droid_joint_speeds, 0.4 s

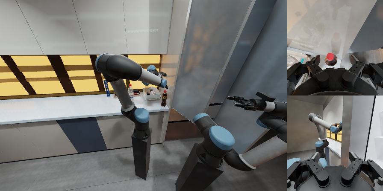R joints -250 47 -119 -108 74 0, 250 -345 336, -6 100 0, 100 6 0, 85. L joints -198 -106 132 -152 -109 23, 451 158 285, 43 -48 -76, -74 -67 1, 85. Camera -460 52 666, 81 32 -49, 37 -93 0

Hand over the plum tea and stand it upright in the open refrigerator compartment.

[-0.21, -0.41, 0.44, -0.03, 0.36, 0.02, 0.00, 0.00, 0.00, 0.00, 0.00, 0.00, 0.00, 0.01]
